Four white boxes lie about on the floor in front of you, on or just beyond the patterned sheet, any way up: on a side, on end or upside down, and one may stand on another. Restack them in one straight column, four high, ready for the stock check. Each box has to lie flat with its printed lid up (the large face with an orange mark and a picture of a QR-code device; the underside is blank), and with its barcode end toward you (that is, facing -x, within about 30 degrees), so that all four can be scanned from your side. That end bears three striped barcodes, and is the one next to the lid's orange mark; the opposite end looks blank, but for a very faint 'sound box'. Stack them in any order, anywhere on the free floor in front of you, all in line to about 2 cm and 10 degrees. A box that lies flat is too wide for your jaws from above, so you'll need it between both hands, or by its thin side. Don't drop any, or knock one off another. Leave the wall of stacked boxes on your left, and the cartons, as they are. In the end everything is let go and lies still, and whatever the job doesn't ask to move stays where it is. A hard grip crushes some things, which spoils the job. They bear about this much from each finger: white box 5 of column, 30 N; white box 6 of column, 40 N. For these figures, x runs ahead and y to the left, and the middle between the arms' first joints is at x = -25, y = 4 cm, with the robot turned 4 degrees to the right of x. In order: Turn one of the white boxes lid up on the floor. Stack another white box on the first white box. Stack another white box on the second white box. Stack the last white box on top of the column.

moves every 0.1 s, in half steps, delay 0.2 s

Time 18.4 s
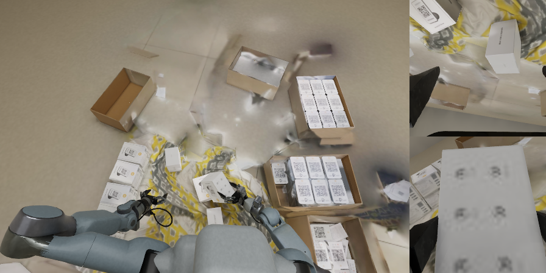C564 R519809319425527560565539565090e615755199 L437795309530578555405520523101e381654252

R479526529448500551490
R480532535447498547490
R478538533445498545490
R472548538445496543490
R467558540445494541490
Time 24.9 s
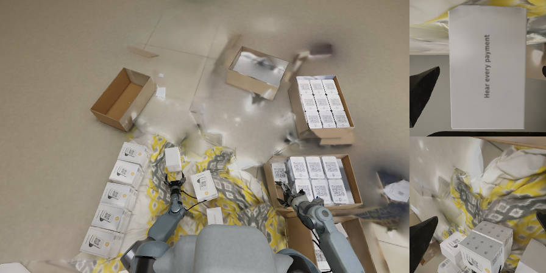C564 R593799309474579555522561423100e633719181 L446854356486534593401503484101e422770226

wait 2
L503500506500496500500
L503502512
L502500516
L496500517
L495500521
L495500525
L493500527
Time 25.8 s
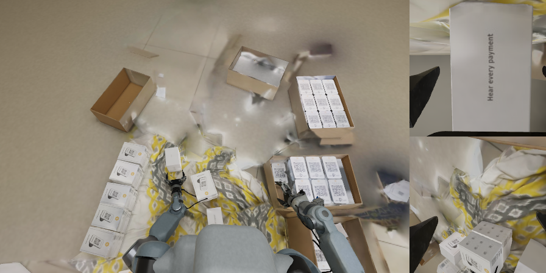C564 R593799309474579555522561423100e633719180 L447854359485534593402503483101e423770228

L493500525
L493500523
L495500521
L496500513500498500492
L497500504500498500492
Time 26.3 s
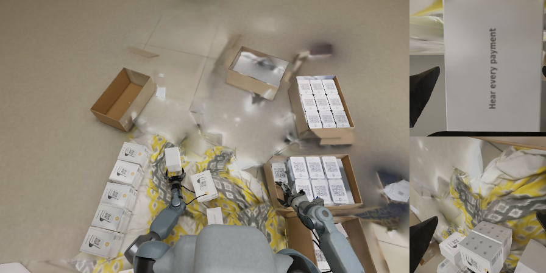C564 R593799309474579555522561423100e633719180 L446854365485534593402503483101e424771232

L498502500500498500484
L498502500500498500484
L498500500500498500484
L498500500500500500484
L498500500500500500492
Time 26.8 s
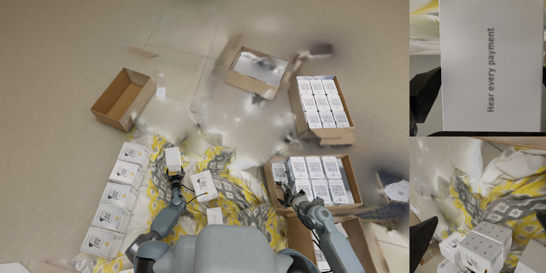C564 R593799309474579555522561423100e633719180 L446854365484534593402503482090e425771233

L498500502500500500492
L498500500500500500492
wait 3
L498488502
L498474502
L503438508500502496490
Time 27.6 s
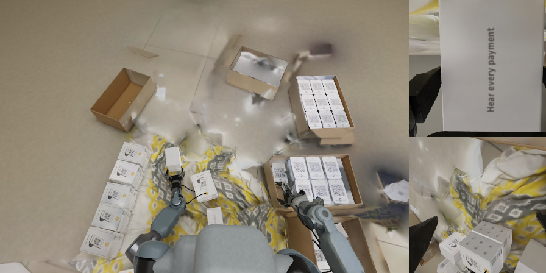C564 R593799309474579555522561423100e633719180 L446854365484534593402502482090e423770232

L508408515501504490490
L520382528501518472490
L530378535499532456490
L528382533498536452490
L534394528494538450490
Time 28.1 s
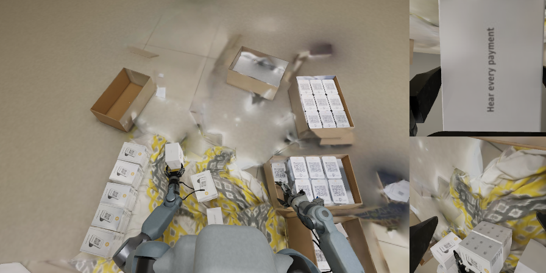C564 R593799309474579555522561423100e633719180 L449834368503539592402521494090e410763229

L540406515488538451490
L538406513486536453490
L546412498482538454490
L546420484478538454490
L544434466475536459490
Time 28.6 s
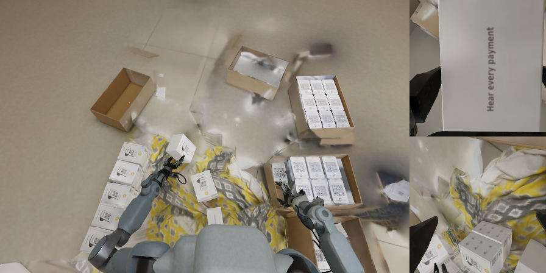C564 R593799309474579555522561423100e633719180 L461811369552538576425564520090e395750232

L547442454473536459490
L548454434469538462490
L545464424466540466490
L542476416464540470490e486470552
L538484417464538472490e484462564
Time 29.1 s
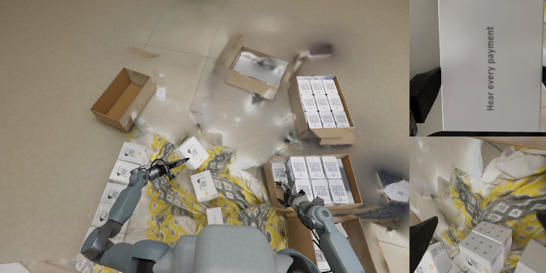C564 R593799309474579555522561423100e633719180 L474797354587528541462591518090e390743242

L531502422469536480490
L526508430472532483490
L521520427474528487490
L522532419475528491490
L522546431483518496490e516486550
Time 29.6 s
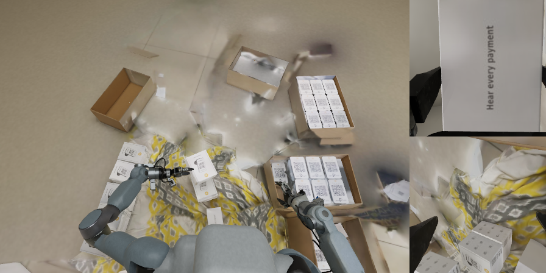C564 R593799309474579555522561423100e633719180 L483795334599514506486599500090e388734257

L518550451492510499490
L507540473
L503528490
L500512500e504496514
L500504500e502492514
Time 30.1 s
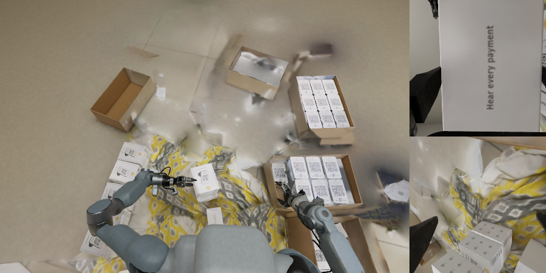C564 R593799309474579555522561423100e633719180 L487805323599512496488599493090e390732266

hold
hold
L500498504
L500498504
hold
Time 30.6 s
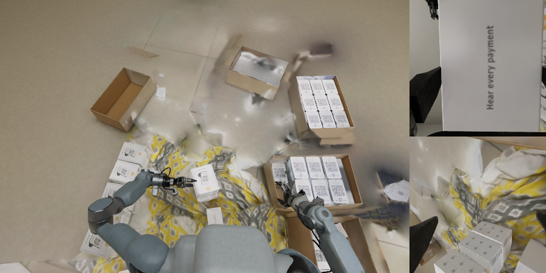C564 R593799309474579555522561423100e633719180 L487805323599512496488599493090e391733268

hold
L509512505
L519526508
L517532504
L504532500
L496522499e508494519
L500512498e505488522
L502502498500500502514
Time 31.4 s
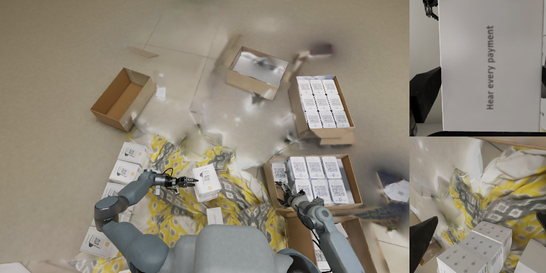C564 R593799309474579555522561423100e633719180 L489811324599511497488599493090e395736270

L504496500500500500512
L502494498500500500510
Le499492506
L502504500498500512500e487474508
L506510499493502525500
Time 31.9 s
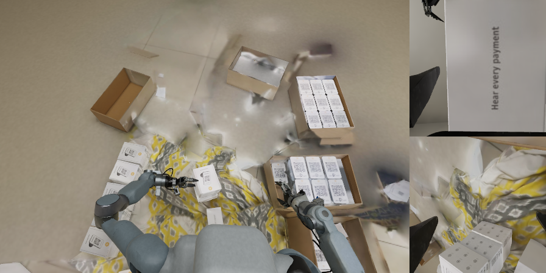C564 R593799309474579555522561423100e633719180 L489810324599512497488599493101e394733272

L508504497491502525500
L510502497491502525500
L499502494493502521500
L491498493494502517500e485456512
L470496488496502513500e483454508
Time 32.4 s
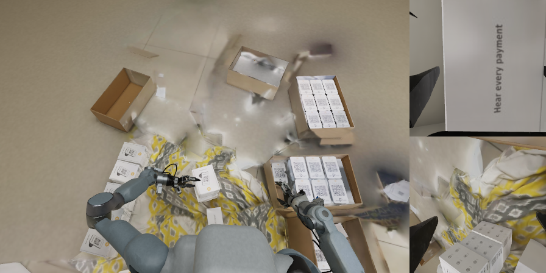C564 R593799309474579555522561423100e633719180 L490814325594533495467593486101e389725272

L455492479499502508500
L460488455498502512500
L479484430494506519500
L508478404491510527500e463436464
L526482386488512536500e468438468
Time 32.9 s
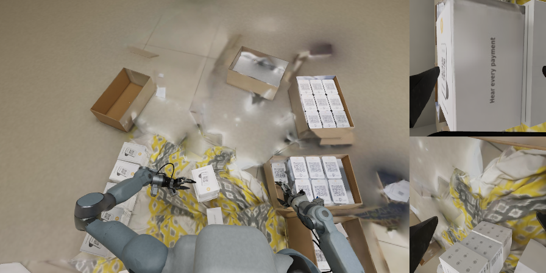C564 R593799309474579555522561423100e633719180 L482812317589545493455588483101e383714268

L541486374489514538500
L549490375488514536500
L557502376489512540500
L563510377489512544500
L579524385488514550500
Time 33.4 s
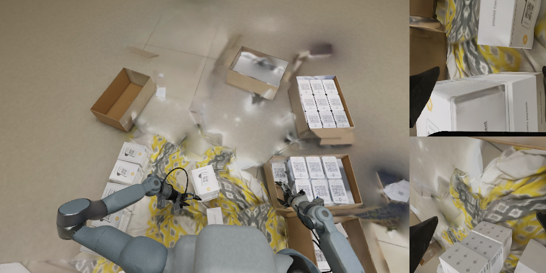C564 R593799309474579555522561423100e633719180 L489814291566573482425563479101e382707268

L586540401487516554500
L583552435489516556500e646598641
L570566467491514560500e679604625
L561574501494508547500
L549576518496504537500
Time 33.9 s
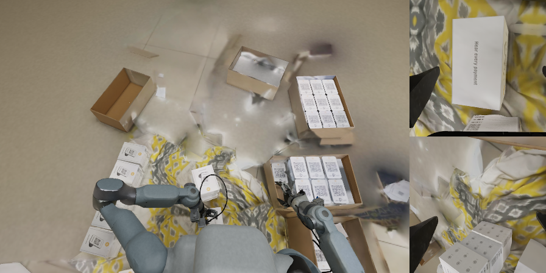C564 R593799309474579555522561423100e633719180 L508827270519593468402515484101e403720290

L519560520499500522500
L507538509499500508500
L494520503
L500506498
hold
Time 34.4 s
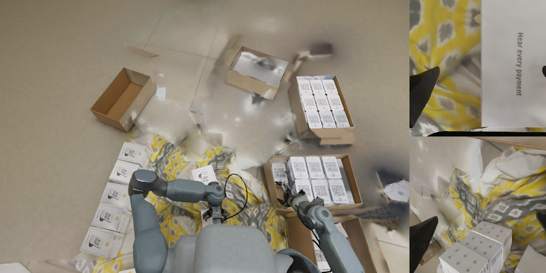C564 R593799309474579555522561423100e633719180 L514839273503594466401498485101e426731300

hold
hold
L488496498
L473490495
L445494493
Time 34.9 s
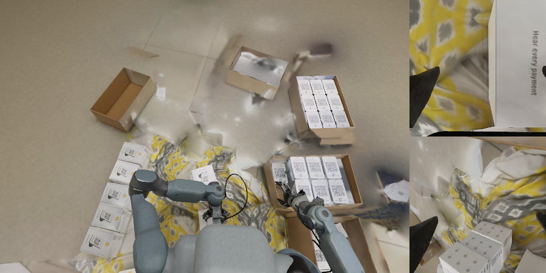C564 R593799309474579555522561423100e633719180 L514839273504594466401499486101e425731300

L426498489
L442504487
L471508492
L492506497
L494502499
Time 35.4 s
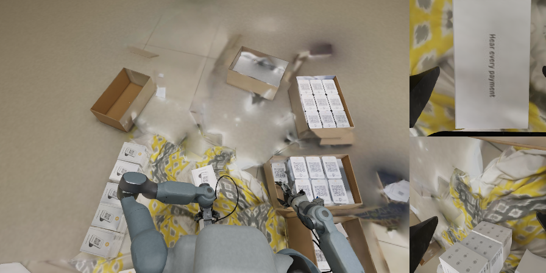C564 R593799309474579555522561423100e633719180 L502839271503594466401499486101e416728297

hold
hold
L498512500
L496522500
L496528499
L498526498
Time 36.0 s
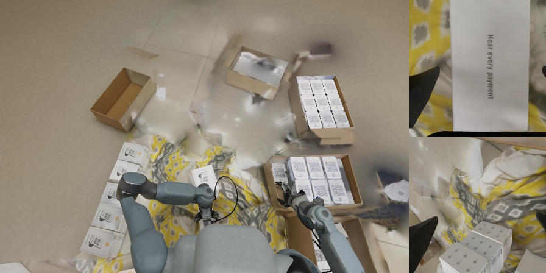C564 R593799309474579555522561423100e633719180 L501841271504594466401499486101e416729296

L500526500
L500526500
L500524500
L498522500
L498514500500500500492
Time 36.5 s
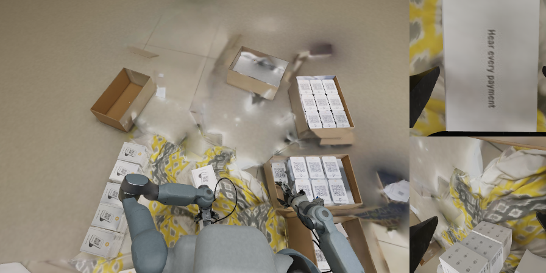C564 R593799309474579555522561423100e633719180 L501847270503594466401498486101e417731296

L498506500500500500492
L500502500500500500484
L500500500500500500484
L500500500500500500484
L500500500502500500484
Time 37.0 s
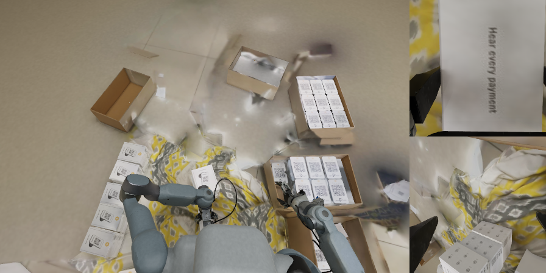C564 R593799309474579555522561423100e633719180 L501849270504594466401499486090e418732296

L500500500502500500492
L498502500500500500492
L498502502500500500492
hold
hold
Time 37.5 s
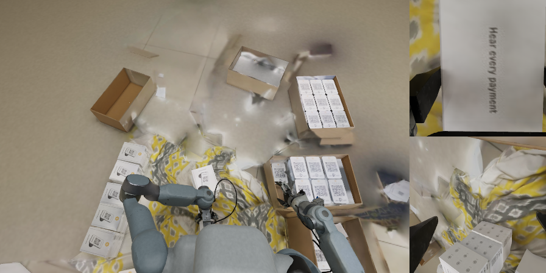C564 R593799309474579555522561423100e633719180 L501849270504594466401499486090e417732296

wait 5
L498482500
L498464500
L504428500
L508402499
L508374503
L506358503500498498490
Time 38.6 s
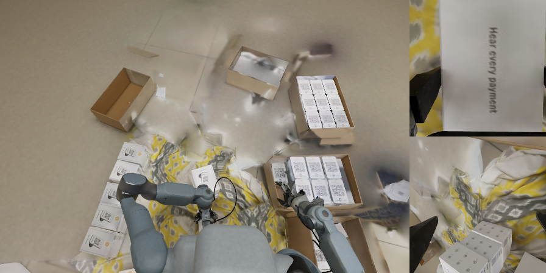C564 R593799309474579555522561423100e633719180 L500837271503594466401498485090e414727296

L509352507500492500490e470444504
L509354511500486502490e477442507
L512356519499470508490
L511356527500456514490
L512374535494444519490
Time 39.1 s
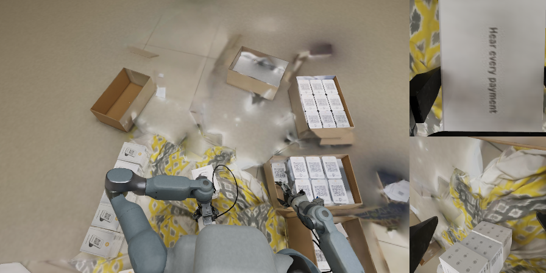C564 R593799309474579555522561423100e633719180 L500803273504593464405493471090e408713298

L513390541491438521490e498434514
L508412549487434522490e497436510
L505424558485434522490
L499436557478432521490
L501442560478432517490
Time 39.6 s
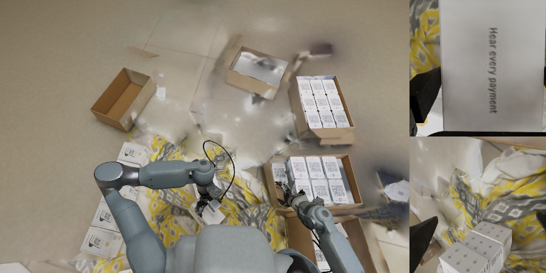C564 R593799309474579555522561423100e633719180 L501777282507590456438470427090e406695300

L485460574480434519490
L477468573478434517490
L478476567473434509490
L476482567473434507490
L473490562472434501490e482456468
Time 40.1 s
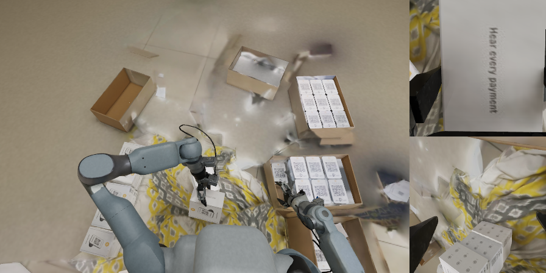C564 R593799309474579555522561423100e633719180 L499766296529579446491446416090e404670296

L471494558474436499490
L470500554473436495490
L476502547473436491490e461500461
L475506539474438487490e452512454
L472510536476438487490
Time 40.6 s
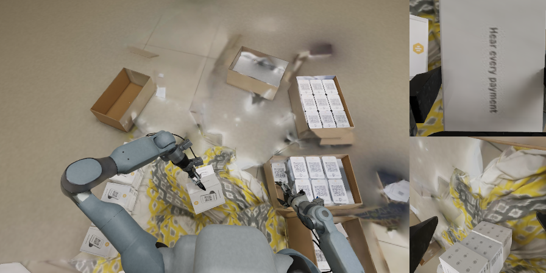C564 R593799309474579555522561423100e633719180 L493764309562563454532426441090e396666286

L475512529478438483490
L480512519479440478490
L485516512483440476490e448538426
L487516510485442474490e454538425
L490518503487444473490
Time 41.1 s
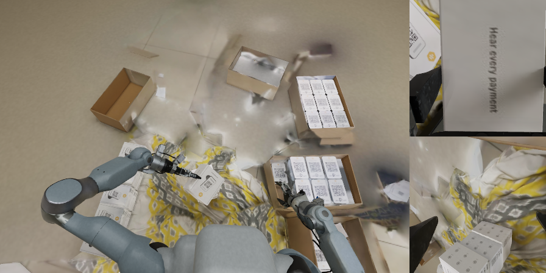C564 R593799309474579555522561423100e633719180 L487768318589545489542412478090e382675269

L492520501489442473490
L497522494492442471490
L501524494494442470490
L505534491497446472490
L507542491499450472490
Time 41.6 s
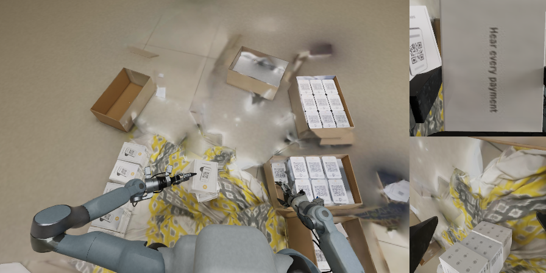C564 R593799309474579555522561423100e633719180 L485774321590523538524403502090e375687256

L513556488500470482490e529562575
L513566490499486490490e527568555
L504544503499492494490
L506526501
L504508501
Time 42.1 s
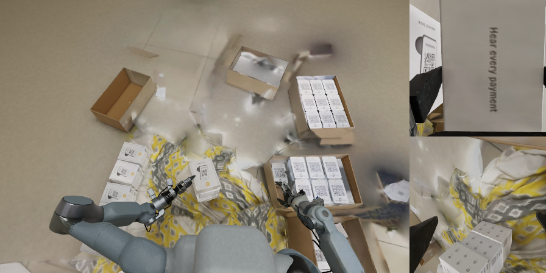C564 R593799309474579555522561423100e633719180 L486786321579512560510401506090e378697267

L504498501e500506496
L504494501e497502492
L504494501
L504494500
L504494500
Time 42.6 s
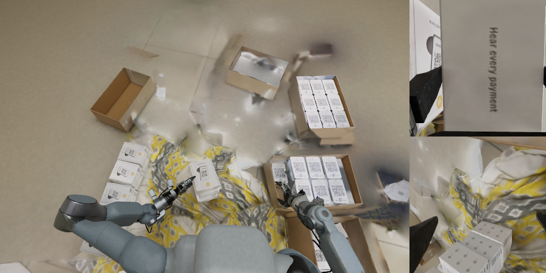C564 R593799309474579555522561423100e633719180 L486788322579511561510401506090e379700268

L504494500
L504494500
L504494500
L504494500
L504496500
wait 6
L510514503
L519528508
L513532506
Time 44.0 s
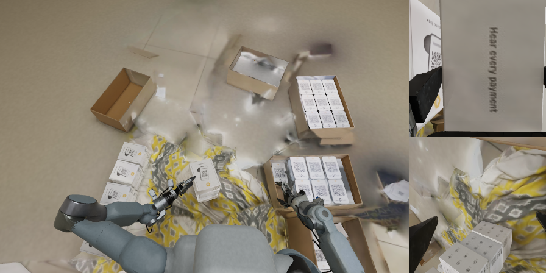C564 R593799309474579555522561423100e633719180 L487788322579510561509401506090e380701268

L502530502e503528496
L496522500e494522483
L494512503
L496502502500498502514
L498496502500500502512
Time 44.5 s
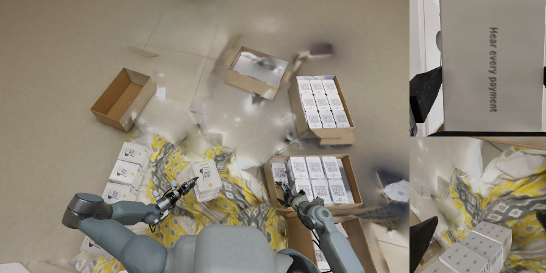C564 R593799309474579555522561423100e633719180 L489793322579510560508401506090e382706270

L498496500500500500510
Le495502489
L500506502496500513500e487488479
L504512503493498525500
L507500505493498525500
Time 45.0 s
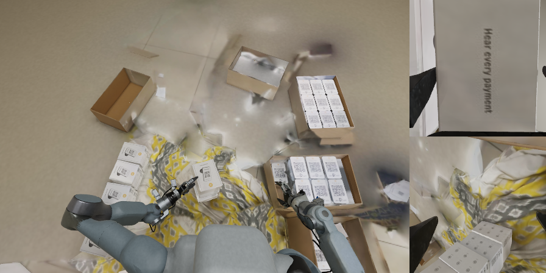C564 R593799309474579555522561423100e633719180 L489794322579515560513401508101e381705268

L506502499491500525500
L492504497493500523500
L485500496494500519500
L467498490496500513500
L456488485499500506500e473480431
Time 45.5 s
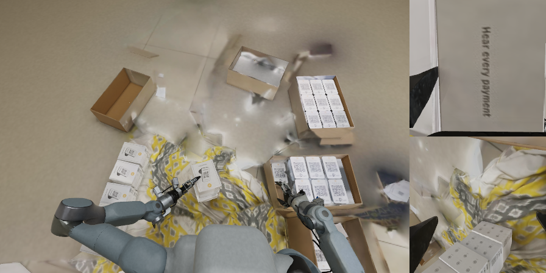C564 R593799309474579555522561423100e633719180 L488796322573535559534407514101e377698261

L439482477e470476403
L434468472
L430464472
L426464475
L431474482
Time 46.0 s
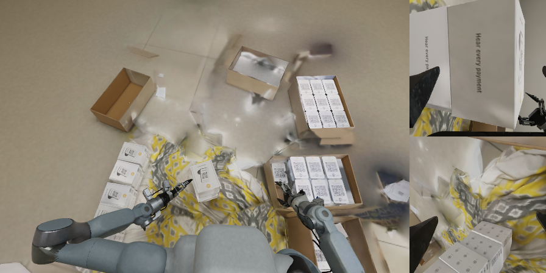C564 R593799309474579555522561423100e633719180 L476790317572537558536408514101e371692243

L440480489
L465490496
L482498502
hold
L496502500
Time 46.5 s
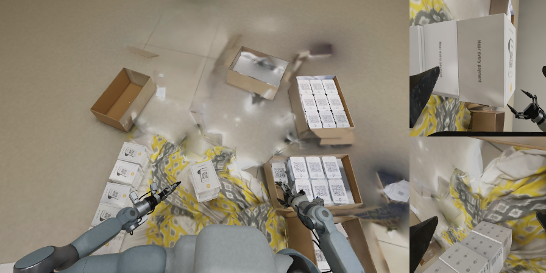C564 R593799309474579555522561423100e633719180 L464785313572537558536408514101e370688223

L496502499
L496502499
L496502500e499494506
Le499494506
L498504498
L498504498
L498504500
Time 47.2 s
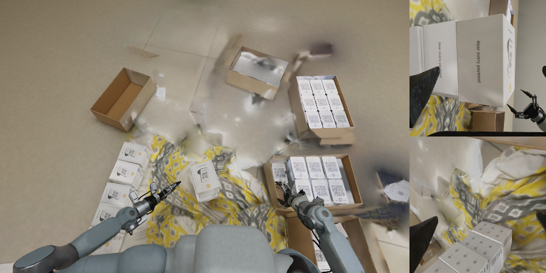C564 R593799309474579555522561423100e633719180 L464785313572537558536408514101e370687223

L498504500
L498504500
L496504499
L496504499
L498502498
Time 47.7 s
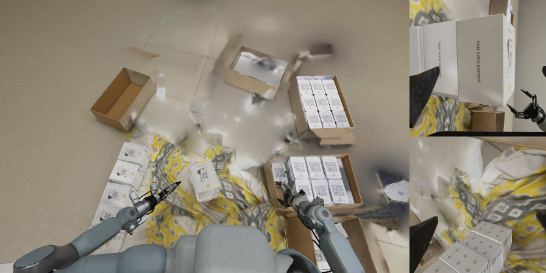C564 R593799309474579555522561423100e633719180 L464785313572537558536408514101e370687223

L498502500
L496504500
L496504499
L498502498
hold
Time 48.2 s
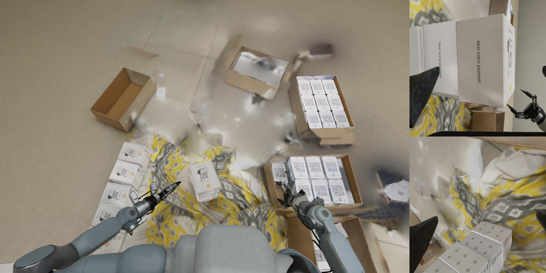C564 R593799309474579555522561423100e633719180 L464785313572537559536408514101e370687223

hold
L498502500
L498502500
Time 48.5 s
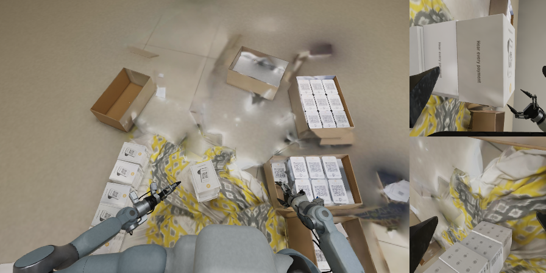C564 R593799309474579555522561423100e633719180 L464785313572537558536408514101e370687223

L498502500
done
